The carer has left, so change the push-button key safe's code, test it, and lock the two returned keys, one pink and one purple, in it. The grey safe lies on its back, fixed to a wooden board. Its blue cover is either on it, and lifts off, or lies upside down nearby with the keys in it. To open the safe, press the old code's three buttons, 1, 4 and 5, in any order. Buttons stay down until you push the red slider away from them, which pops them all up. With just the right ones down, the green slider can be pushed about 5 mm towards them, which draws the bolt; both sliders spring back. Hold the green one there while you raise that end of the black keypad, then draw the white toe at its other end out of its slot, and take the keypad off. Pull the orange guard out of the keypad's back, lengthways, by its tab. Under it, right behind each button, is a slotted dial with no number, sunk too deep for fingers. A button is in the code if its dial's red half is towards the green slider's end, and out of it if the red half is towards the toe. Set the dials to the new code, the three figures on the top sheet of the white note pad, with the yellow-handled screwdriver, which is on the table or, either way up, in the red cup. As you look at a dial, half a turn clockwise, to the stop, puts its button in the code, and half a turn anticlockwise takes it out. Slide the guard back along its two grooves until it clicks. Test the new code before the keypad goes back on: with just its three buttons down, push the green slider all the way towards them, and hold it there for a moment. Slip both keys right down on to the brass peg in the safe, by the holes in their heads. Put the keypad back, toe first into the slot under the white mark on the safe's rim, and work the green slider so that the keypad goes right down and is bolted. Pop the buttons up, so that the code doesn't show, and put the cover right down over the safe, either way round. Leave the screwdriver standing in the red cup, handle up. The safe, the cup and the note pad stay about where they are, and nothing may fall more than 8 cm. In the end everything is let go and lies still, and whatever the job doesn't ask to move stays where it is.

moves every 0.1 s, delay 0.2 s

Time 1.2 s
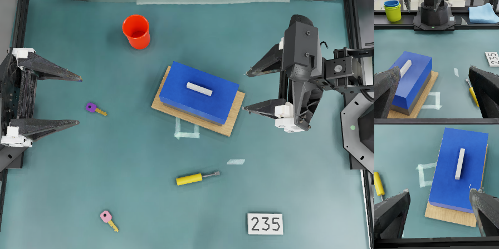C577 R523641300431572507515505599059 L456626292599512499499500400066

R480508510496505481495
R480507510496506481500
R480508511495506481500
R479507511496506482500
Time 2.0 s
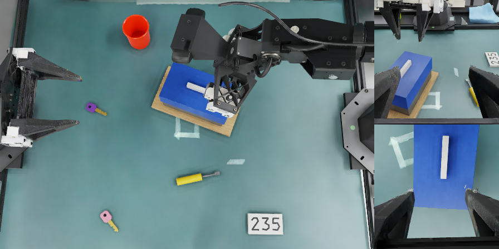C577 R510654307479598505530502595047 L456626292599512499499500400066

R485501508497504490500
R491500505499503496500
R494499502
R496499501
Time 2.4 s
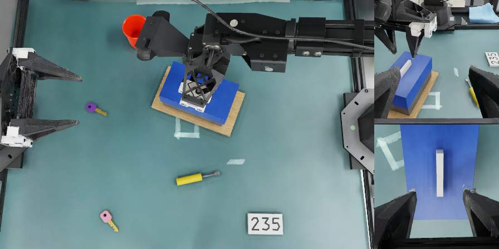C577 R506660310496600502534500594045 L456626292599512499499500400066

R496497501500501503500
R498498500
R499499500
R500500500
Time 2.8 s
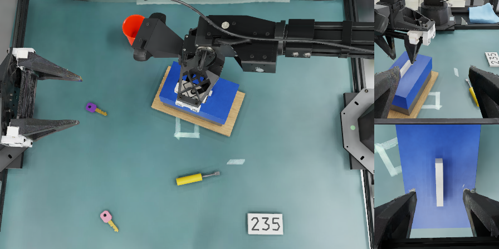C577 R505662310496600502535500594045 L456626292599512499499500400066

R500499500
R500496500
R500493500
R500492500
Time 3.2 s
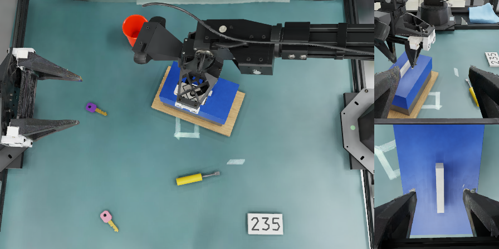C577 R505665310497600502535500594045 L456626292599512499499500400066

R500492500
R500491500
R500491500
R500491500
R500491500
R499491500
R500494501
R499497500
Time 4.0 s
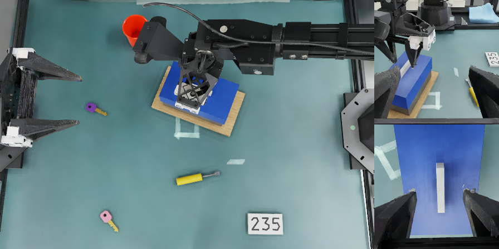C577 R505664310496600502535500594045 L456626292599512499499500400066

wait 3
R501502500500500499500
R502502499499499498500
R502506500
R500509500500499497500
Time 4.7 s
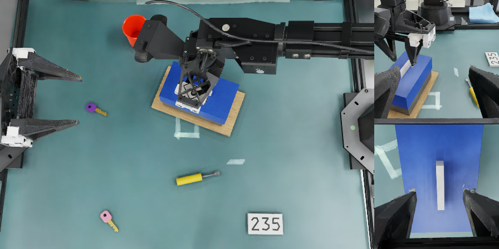C577 R505664310495600501535500593045 L456626292599512499499500400066

R499511500
R499514499500499497500
R499515500499499497500
R499516500499499497500
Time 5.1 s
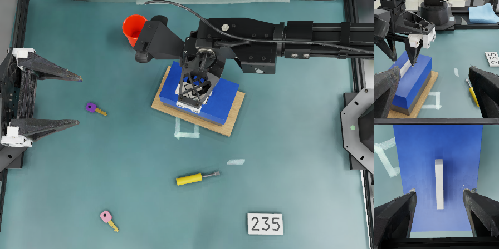C577 R505665310497600501535500593045 L456626292599512499499500400066

R500513500
R500511500
R500509500
R500509500
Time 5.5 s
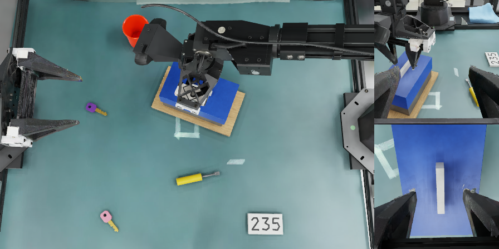C577 R505666310498600501535500593045 L456626292599512499499500400066

R500509500
R500507500
R499503500
hold
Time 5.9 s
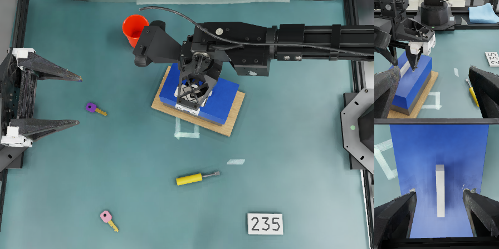C577 R505668310499600500535500594045 L456626292599512499499500400066

hold
hold
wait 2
R500499500501500500460
R500499500501500500460
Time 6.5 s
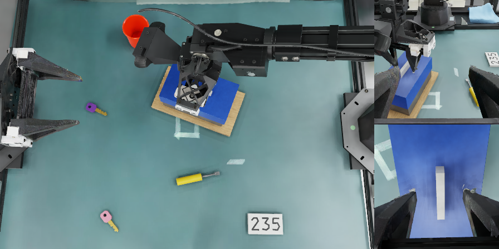C577 R505669310500600500535500594045 L456626292599512499499500400066

R500499501500500500469
R500499500500500500489
R500499500500501500492
R499499499500500500492
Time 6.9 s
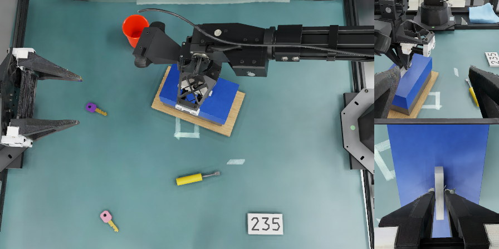C577 R505669310500600501535499594008 L456626292599512499499500400066

R500499500500500500492
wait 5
R499490500500500502492
R499480500501500504493
R500461501501500502493
R500443501500500501493
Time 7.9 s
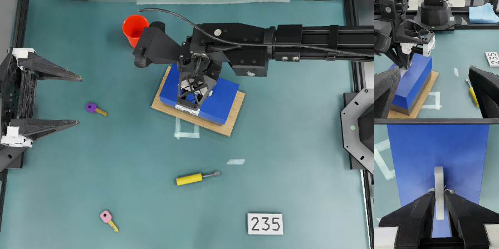C577 R505668310500600501535500594008 L456626292599512499499500400066

R514451506500503500493
R527467512500506499493
R527482513500506499493
R532493516500507498493
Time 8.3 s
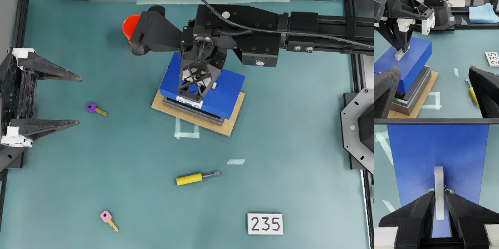C577 R508654311501600500537499593008 L456626292599512499499500400066

R536498515500508498493
R540500516500508499493
R541502518500509499493
R542502518500510500493
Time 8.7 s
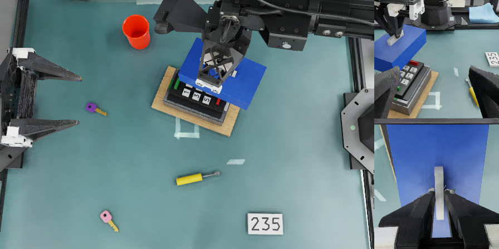C577 R520653317503600500545499589008 L456626292599512499499500400066

R542503518500511500493
R542504517500511500493
R542505516500511499493
R541505516500512500493
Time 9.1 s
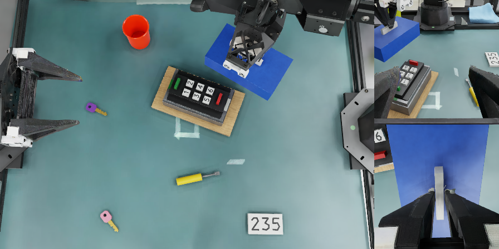C577 R531653323503600500554499584008 L456626292599512499499500400066

R541506517500513500493
R541506517500514500493
R540506516500514500493
R539512514501514500493
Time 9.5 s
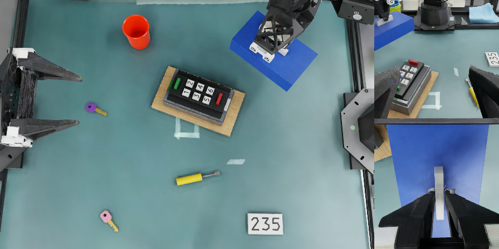C577 R547654330502600500568499574008 L456626292599512499499500400066

R538517514501514501493
R531517511500511500493
R520526506500506500493
R512536501499503499493
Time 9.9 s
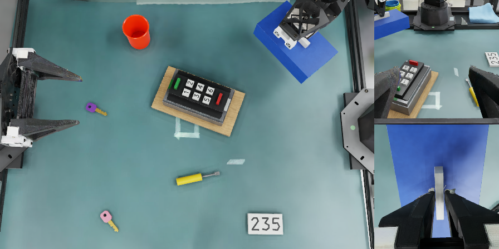C577 R557657335500600501578499563008 L456626292599512499499500400066

R508539499
R507537499
R506533498
R505528497
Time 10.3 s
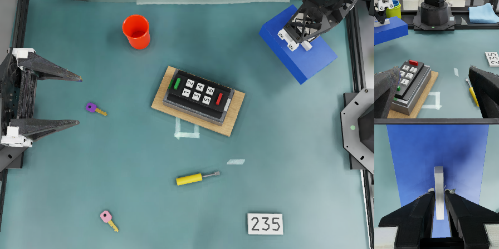C577 R561667337499600502581500559008 L456626292599512499499500400066

R505524496498500498492
R505521496498500498492
R505519496498500498492
R505515496498500498492
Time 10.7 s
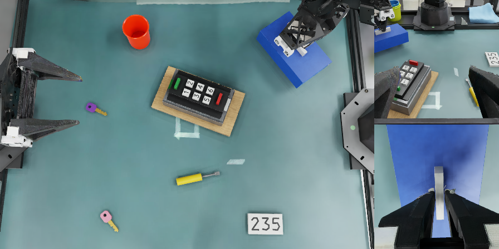C577 R561673338498600503581500559008 L456626292599512499499500400066

R505514497498500498492
R505515496498500497492
R506516496498500497492
R506515496498500497492
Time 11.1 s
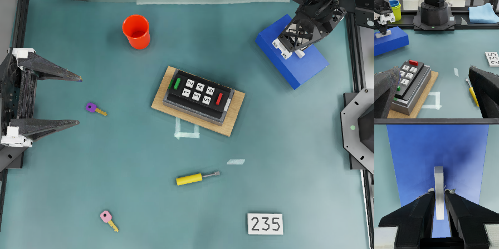C577 R560676338498600503581500559008 L456626292599512499499500400066

R506512497498500498492
R506510496498500498492
R506508496498500498492
R505508496498500497492
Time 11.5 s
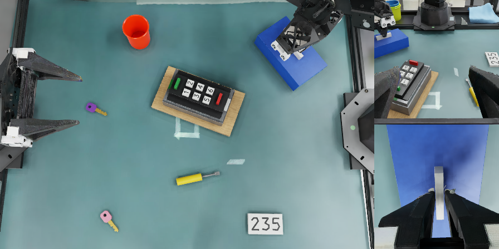C577 R560678338498600503581500559008 L456626292599512499499500400066

R505508496498500497492
R506508495498500497492
R505505497
R503503498
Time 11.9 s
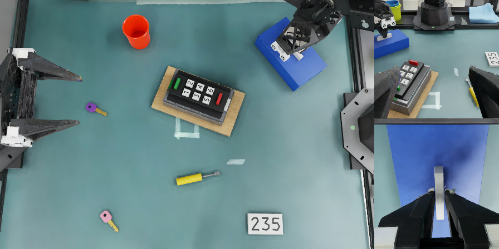C577 R561679337499600502581500559008 L456626292599512499499500400066

R502502499
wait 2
R500501499500500500527 L500500500519502500500
R500501499500500500527 L500500500538505500500
R500500499500500500520 L500500500548506499500
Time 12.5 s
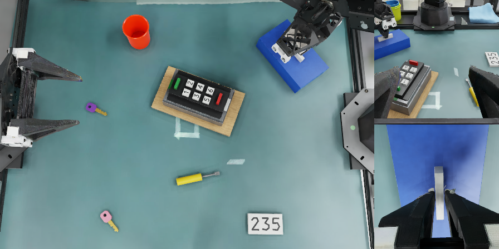C577 R562680337501600501581499559014 L456626292599512499498507400066

L500499501550506499500
R499484501503500504500 L500498501546505499500
R499469501507500508500 L500499502542504499500
R499463501508500510500 L500500502534503499500
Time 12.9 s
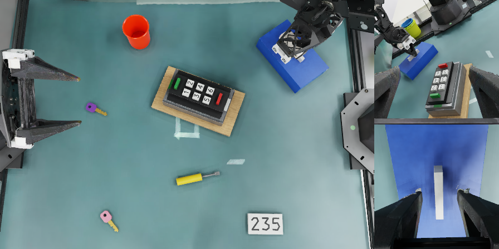C577 R562679337500600501581499559033 L456626291599513497490563423066

R499461501508500511500 L500499502533502499500
R499459500508500511500 L500499502534503499500
R499462501508500510500 L500499501531502499500
R498476501505500506500 L501500502537503499500
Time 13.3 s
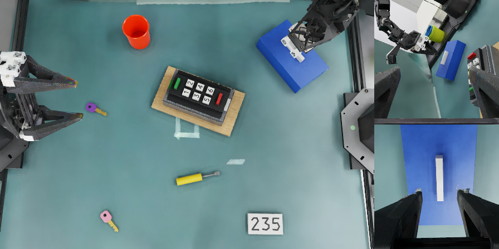C577 R562666337488599511581503559033 L456626291599513497487591461066

R498488501503500503500 L501500502543504498500
R498494501 L507508496533505504500
R497495502 L514518491520506511500
R497496502 L519523487513506516500
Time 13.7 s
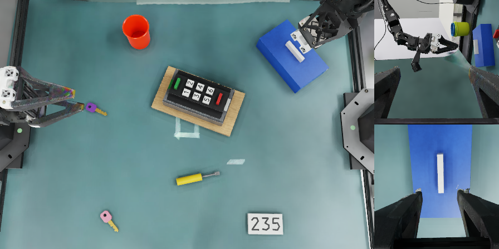C577 R562661337484598515581504558033 L456626291599514497486599510066

R497496502 L521520485512507516500
R497496501 L521519485513508515495
R498497501 L522519485513508514495
R498497501 L522519485513509514495
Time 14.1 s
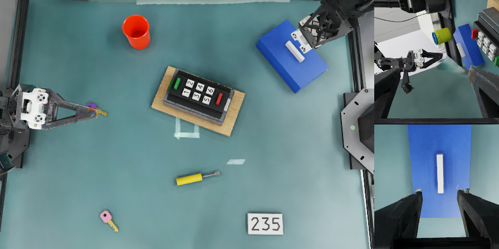C577 R562661337484598515581504558033 L462635288594533494470592526066

R498498501 L522518485513509514500
R498498501 L521518485512510514500
L521519485512510513500
L522519484511509513495
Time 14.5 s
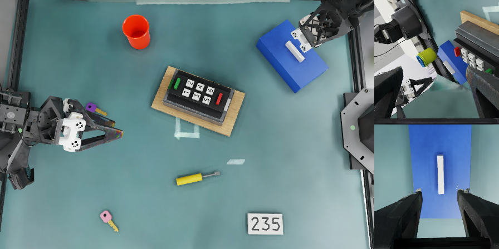C577 R562660337483597516581505558033 L470645282584554491457575549061

L522519483512509512495
L523518483513511511495
L523519484514512511500
L523519484514511510500
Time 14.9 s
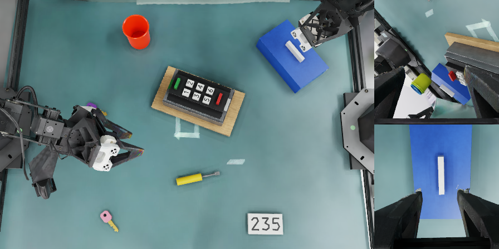C577 R562660337483597516581505558033 L477655276572569491452558566056

L523519483514511510500
L523519483515512510495
L524519483515512509495
L525519483515513508495
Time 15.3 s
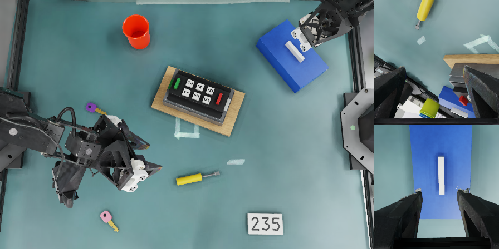C577 R562660337483597516581505558033 L483663272561579495454540579054

L525519483516513508500
L523517484514512507500
L520513486512510505500
L518509488510508504500
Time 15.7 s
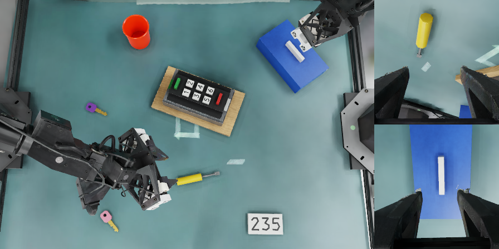C577 R562660337483597516581505559033 L492675266548588503465516593049

L512501493506505501500
L508500495503503499500
L506501497
L505501496501502498500
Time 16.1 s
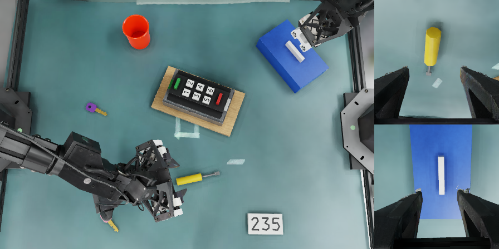C577 R562660337483597516581505559033 L496681263544590508472505596049

L505499496
L505498497
L505498497500501499500
L505497497
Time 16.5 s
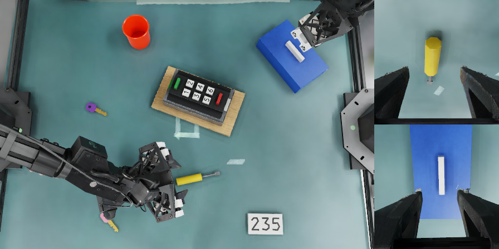C577 R562660337483597516581505559033 L496684263544590509473504596049

L505497497
L504495498
L504492498
L504490498
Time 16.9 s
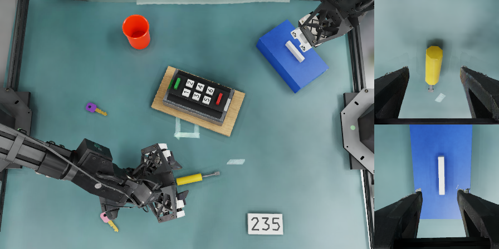C577 R562660337483597516581505559033 L497687262543590509474503596049

L503490498
L503490498
L503491498
L503490498
L502491499
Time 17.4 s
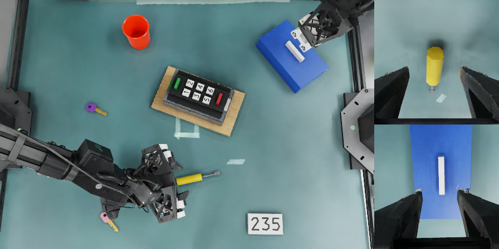C577 R562660337483597516581505559033 L497687262543590508474503597049

L501494499
L501497500
hold
hold
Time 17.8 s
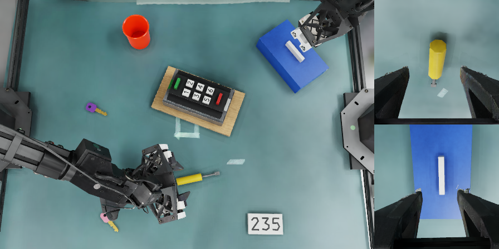C577 R562660337483597516581505559033 L497685262544589508474504597049

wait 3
L501501501503503500500
L503503502505506499500
L502508502504505500500
L500511500502503501500
L498515500502501502500
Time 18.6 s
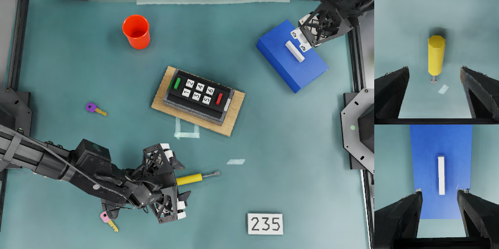C577 R562660337483597516581505559033 L499684262546588509477502597049

L497518501502501503500
L497518500501501503500
L497518500501500503500
L497516500501500503500
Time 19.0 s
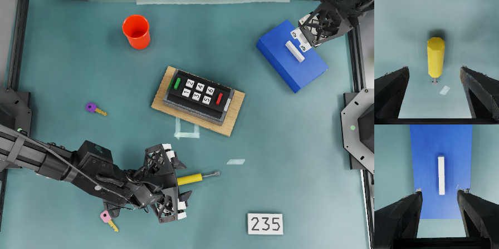C577 R562660337483597516581505559033 L499686262546588509478501598049

L498513501
L498510500
L498509500
L498509501
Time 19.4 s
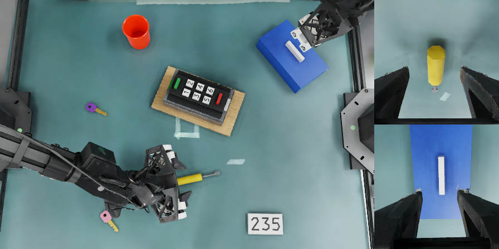C577 R562660337483597516581505559033 L499688262545589510478501598049

L498509501
L498507501
L499504500
L499502500
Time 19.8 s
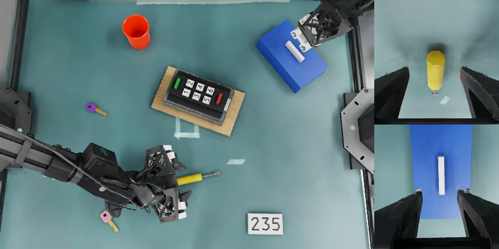C577 R562660337483597516581505559033 L498690262544589510478500598049

L499502501
hold
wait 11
L500500500500500500460
L500500500500500500460
